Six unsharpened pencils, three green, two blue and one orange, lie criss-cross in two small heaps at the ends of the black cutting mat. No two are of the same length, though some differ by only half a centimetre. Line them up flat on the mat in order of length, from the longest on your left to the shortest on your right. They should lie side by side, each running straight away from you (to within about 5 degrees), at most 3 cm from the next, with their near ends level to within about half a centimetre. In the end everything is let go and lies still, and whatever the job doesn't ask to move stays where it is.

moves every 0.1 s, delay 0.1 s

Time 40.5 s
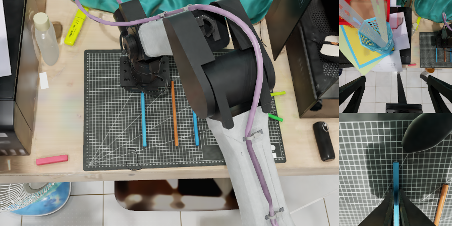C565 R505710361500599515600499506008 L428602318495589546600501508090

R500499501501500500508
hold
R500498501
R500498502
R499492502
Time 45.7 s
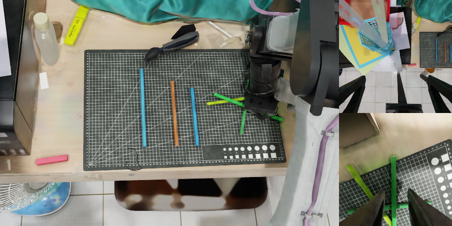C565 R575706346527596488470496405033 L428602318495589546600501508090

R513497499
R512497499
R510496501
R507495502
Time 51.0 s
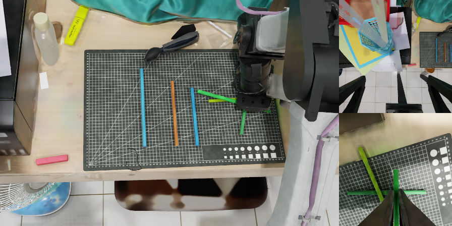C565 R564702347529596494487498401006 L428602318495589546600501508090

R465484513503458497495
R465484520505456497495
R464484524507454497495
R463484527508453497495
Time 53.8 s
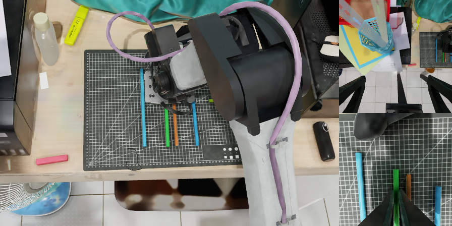C565 R518710359499593537600499505006 L428602318495589546600501508090

hold
hold
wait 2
R501500500500500499514
R501500500500500499510
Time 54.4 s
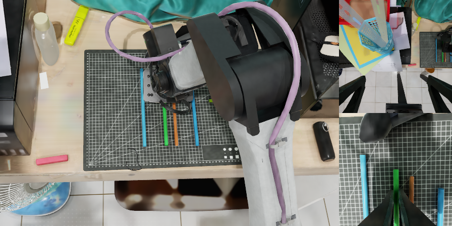C565 R517710359499593538600499505008 L428602318495589546600501508090

R501500500500500500508
hold
hold
hold
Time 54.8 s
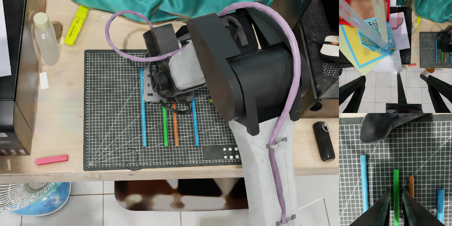C565 R517710359499593537600499505016 L428602318495589546600501508090

R501495499
R501489499
R501480499
R501471499
R508464500500490499500
R516461500500480499500
R525469496499468498505
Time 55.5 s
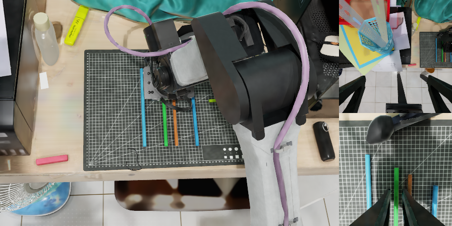C565 R519702359495593537599498516017 L428602318495589546600501508090

R533479492497461496505
R532486489496455496508
R528488488496451496505
R525488488497449497508
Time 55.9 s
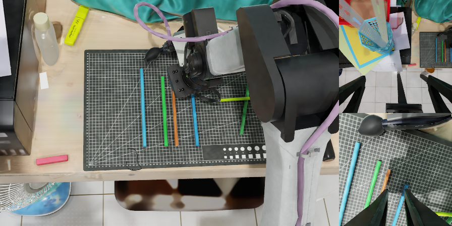C565 R533701358488595529586495551026 L428602318495589546600501508090

R524486491498449498505
R524485494498448499506
R524487493498448499500
R525494488496448499500
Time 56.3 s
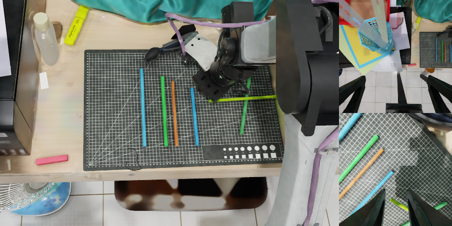C565 R542697360481596523559492580033 L428602318495589546600501508090

R525502480493448498500
R525509474490449498500
R525511472490449498500
R520514474490455500500
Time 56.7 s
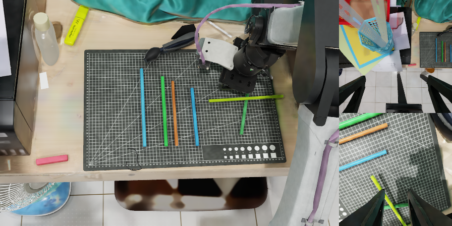C565 R553699360479597509510493599033 L428602318495589546600501508090

R517518475491462500500
R508519477492474501500
R502518479493484501500
R499513483494492501500
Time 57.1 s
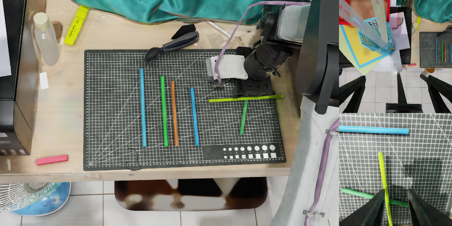C565 R557706357478598500485496599033 L428602318495589546600501508090

R499509488495496501500
R499506490496498501500
R499505492497499501500
R499503492497500501500
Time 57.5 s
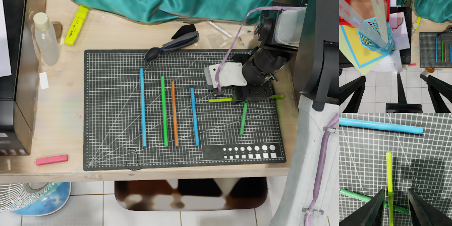C565 R557708356478598499482497598033 L428602318495589546600501508090

R499502491496500501500
R499502490496500501500
R499502490495500501500
R499501490496500501500
R499501490496500501500
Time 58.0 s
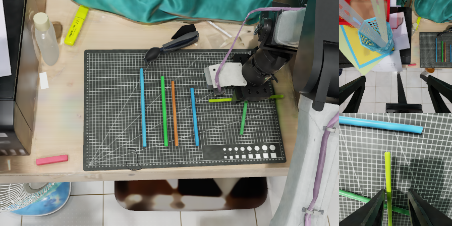C565 R557708356478598499482497598033 L428602318495589546600501508090

R499500491496500501500
R499500493497501501500
R500500495
R500500497
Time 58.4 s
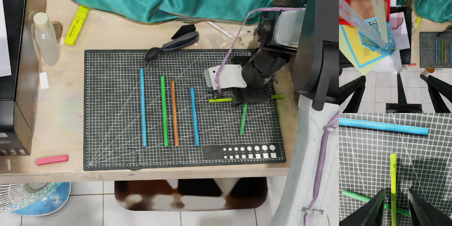C565 R557708354478597497482499598033 L428602318495589546600501508090

hold
hold
hold
hold
R499500499500500501467
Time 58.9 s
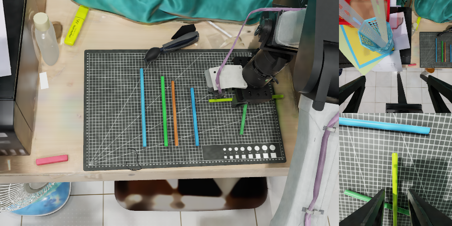C565 R557708354478597496482500598033 L428602318495589546600501508090

R499500500500500501467
R499499501500500501487
R499499501500500500495
R500499501500500500495
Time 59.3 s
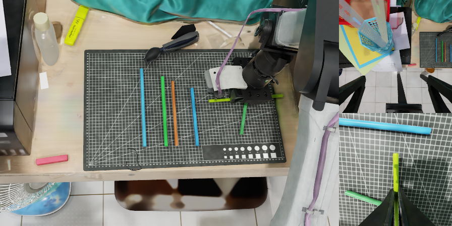C565 R557708353478597496482500598006 L428602318495589546600501508090

R499499501500500500496
R500493501
R499487501
R493476502500501500495
R487465504501503500496
R478463508502516499496
R469465511502528498496
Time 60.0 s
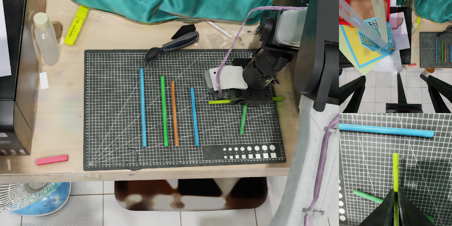C565 R555704352477597494487503599006 L428602318495589546600501508090

R462474511501537497496
R461483513502542497496
R464487516503546496496
R467487520504548495496
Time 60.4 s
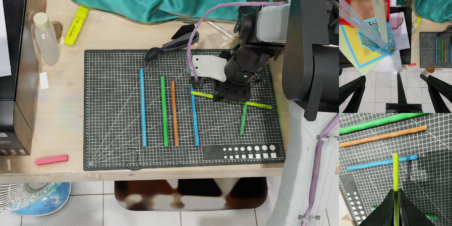C565 R541701350479598497526509596006 L428602318495589546600501508090

R468487524505549494496
R468487525506549494496
R468489523506550494495
R468489522506550494495
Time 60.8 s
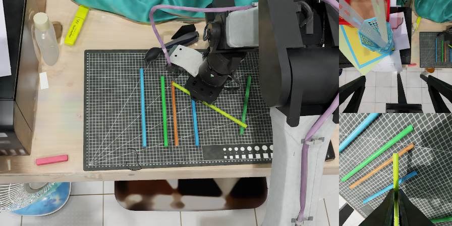C565 R531702351485599501560508579006 L428602318495589546600501508090

R468491522506550495496
R468492523506550495495
R468496525506550495496
R468501524506550495496
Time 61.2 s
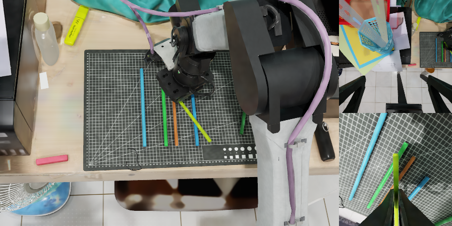C565 R518701354492599507591504541006 L428602318495589546600501508090

R473511517504543495496
R479518511502536495496
R490518511503525496496
R497515512504516497496
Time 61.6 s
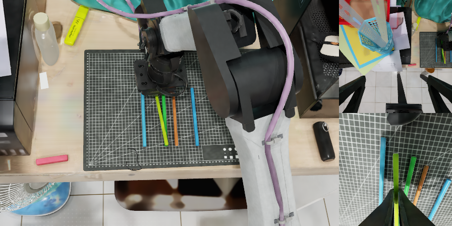C565 R512707354498600505599501511006 L428602318495589546600501508090

R500509513506509498496
R499506516507505498495
R498503518508503498496
R498503517508502498496
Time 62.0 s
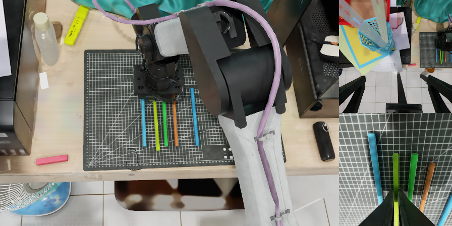C565 R512710353499600504600501506006 L428602318495589546600501508090

R497501517508501499496
R498501515507501499496
R498500514506500498495
R498500513506500498496
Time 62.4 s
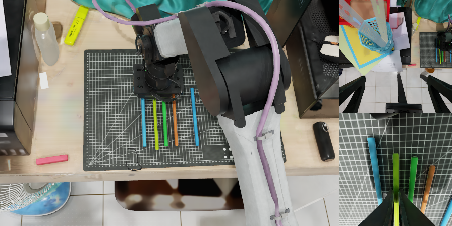C565 R512710354499600506600501506006 L428602318495589546600501508090

R498500513506500498496
R498500513506501498496
R498500511505500499495
R498499509504500499495
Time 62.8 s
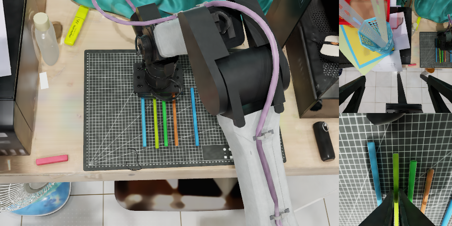C565 R512711356500600509600500505006 L428602318495589546600501508090

R498498505
R498498503
R499498502
R499499501
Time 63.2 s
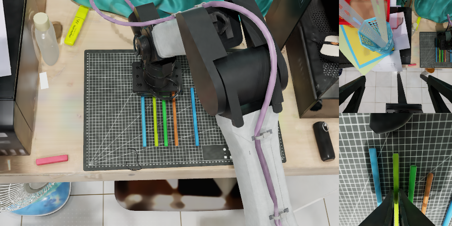C565 R512711357501599510600499506006 L428602318495589546600501508090

hold
hold
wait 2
R500499500500500500514
R500499500500500500511
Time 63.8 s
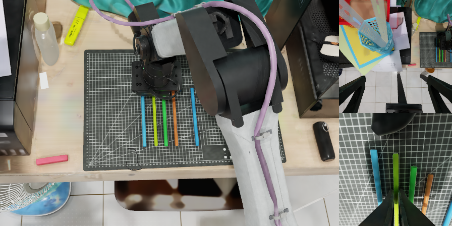C565 R512710357501599510600499505007 L428602318495589546600501508090

R500499500500500500508
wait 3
R500494500
R500488500
R500479501
R500470501
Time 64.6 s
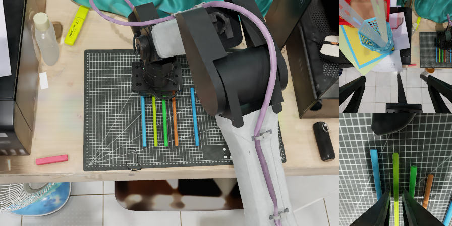C565 R512710357501600510600498505016 L428602318495589546600501508090

R516463500501502501500
R532459501503505501500
R556467496503508501511
R578478493503510500511
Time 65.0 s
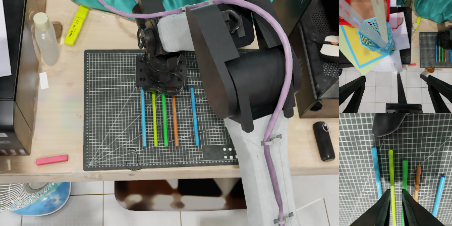C565 R518701357501599511600499501020 L428602318495589546600501508090

R587490491503510500514
R585495492504509500508
R579498496506507500500
R576500499508506501500
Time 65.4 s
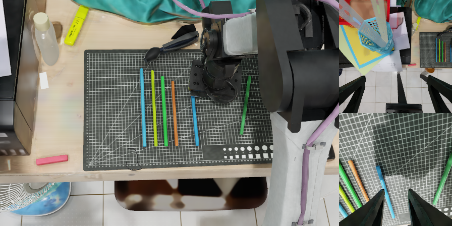C565 R548702352504600509599497484034 L428602318495589546600501508090

R559505502507503501500
R543510503507501501500
R520512505505498501500
R503518501503496501500
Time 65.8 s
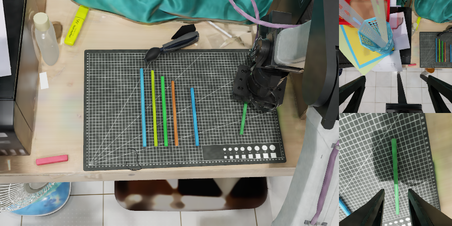C565 R566704354506599516597498476034 L428602318495589546600501508090

R497520495500496502500
R497518494499497502500
R498513495499497502500
R498510495
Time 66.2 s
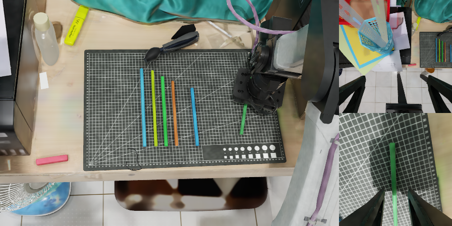C565 R566708354506599516597498477034 L428602318495589546600501508090

R498507495
R498505496
R498505496
R498505495
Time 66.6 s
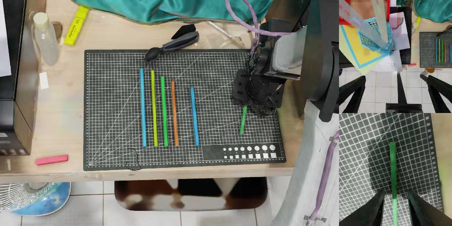C565 R566709354506599516598498478034 L428602318495589546600501508090

R498505495
R499504495
R499503495
R499502495
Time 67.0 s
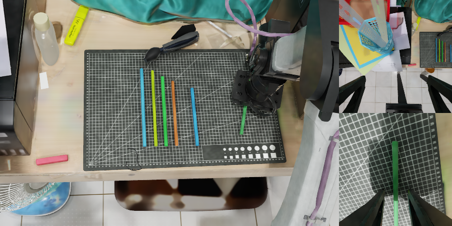C565 R565710353504599516598499480034 L428602318495589546600501508090

R499502497
hold
hold
hold
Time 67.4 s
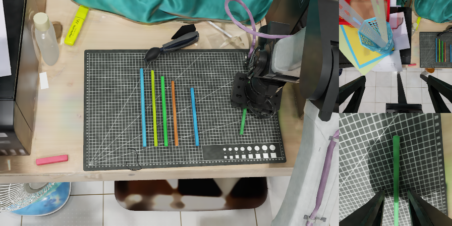C565 R565710352504599515598499480034 L428602318495589546600501508090

hold
R501499500500500499466
R501499500500500499466
R501499500500500499486
R501500500500500500495
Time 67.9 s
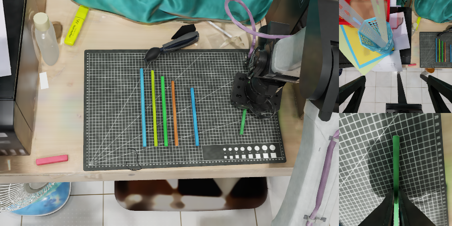C565 R565710352504599515598499480006 L428602318495589546600501508090

R501499500500500500495
R500499501501500500495
R500493501
R500488500
R496476499
R492465499
R473460499501496500495
R454461498502491500495
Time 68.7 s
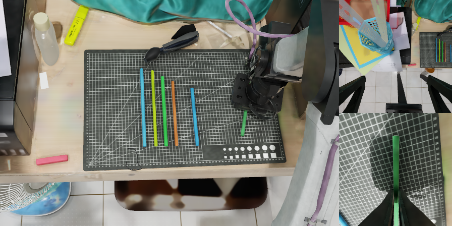C565 R561704351503599515599499483006 L428602318495589546600501508090

R437474493501488500495
R432486486500488500495
R438496486500490500495
R443500489501491500495
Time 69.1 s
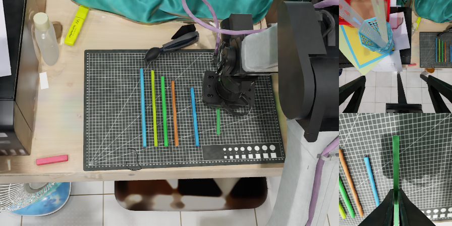C565 R542702346500599513600500499006 L428602318495589546600501508090

R458504498503495500495
R471510502504498500495
R488515503503501499495
R497519501
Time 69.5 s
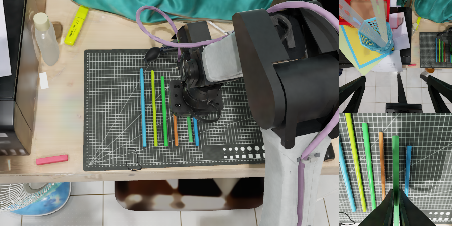C565 R529704344498599515600501508006 L428602318495589546600501508090

R501515502501503499495
R501511503501503499495
R501507504
R501505504
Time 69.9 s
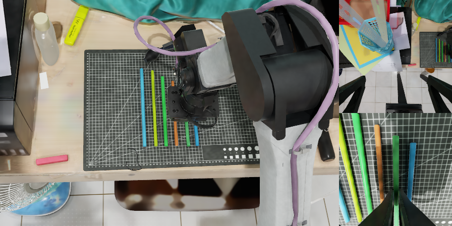C565 R530709343499599514600500507006 L428602318495589546600501508090

R500502504
R500500505
R500500504
R500500504
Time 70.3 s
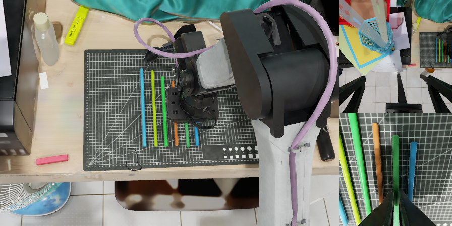C565 R530710344499599515600500507006 L428602318495589546600501508090

R500500504
R500500503
R500499503
R499499504
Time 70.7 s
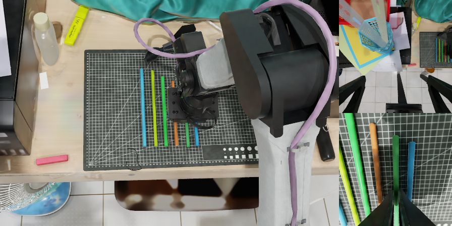C565 R530710344500599515600499505006 L428602318495589546600501508090

R499499503
R499499502
hold
hold
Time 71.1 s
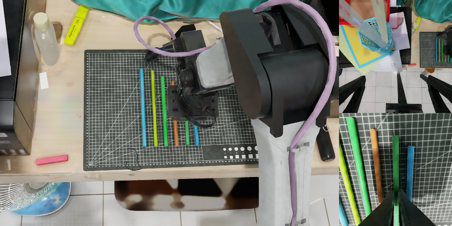C565 R530710345500599516600499504006 L428602318495589546600501508090

hold
R500500499500499500514
R500500499500499500510
R500500499500499500508
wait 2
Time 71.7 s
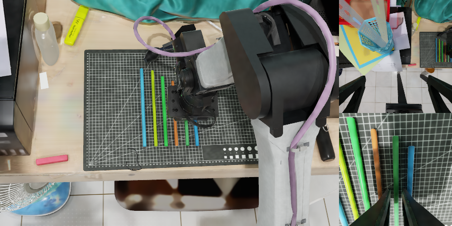C565 R530710345500599516600499504016 L428602318495589546600501508090

hold
R500495499
R500489499
R500480499
R500470499
R498455497505500501516
R496446493509500501516
R492439480513500501540
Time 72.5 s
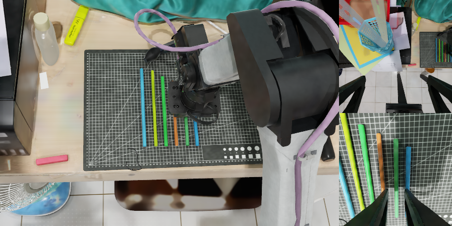C565 R530700344499598519600500505031 L428602318495589546600501508090

R489437472516500500533
R490445475515501500534
R493454486514503501517
R499472498509504501509
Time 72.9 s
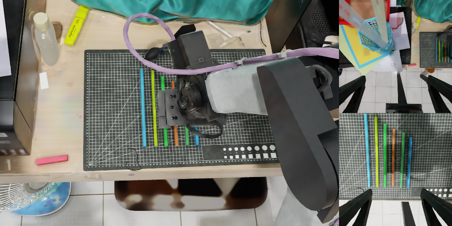C565 R525682334498594534600499509080 L428602318495589546600501508090

R503486500505504500500
R504494500502504500500
R503495500501503500500
R502495500
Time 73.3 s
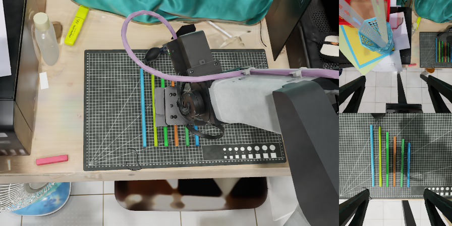C565 R526681334499594535600499507080 L428602318495589546600501508090

R502495500
R501495501
R501496501
R501497500
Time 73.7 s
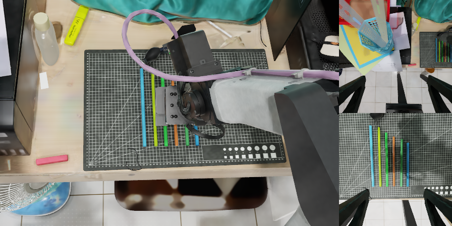C565 R526680334499593536600499506080 L428602318495589546600501508090

hold
hold
hold
hold
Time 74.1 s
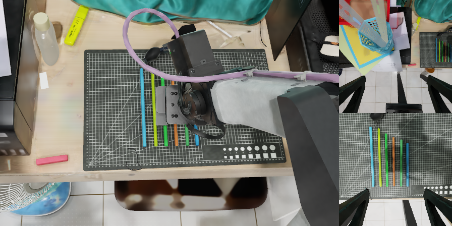C565 R526680334499593536600499505080 L428602318495589546600501508090

hold
hold
hold
hold
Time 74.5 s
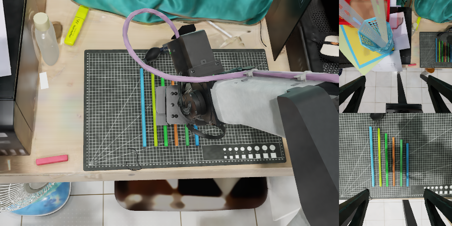C565 R526680334499593536600499505080 L428602318495589546600501508090

hold
hold
hold
hold
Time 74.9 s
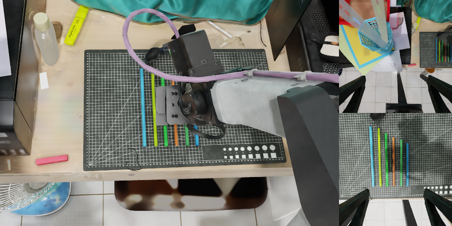C565 R526680334499593536600499505080 L428602318495589546600501508090

hold
hold
hold
hold
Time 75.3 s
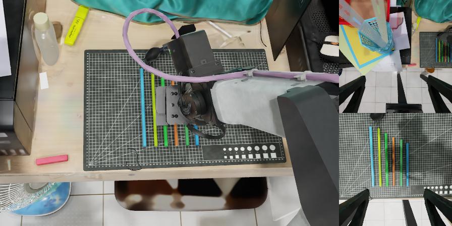C565 R526680334499593536600499505080 L428602318495589546600501508090

done
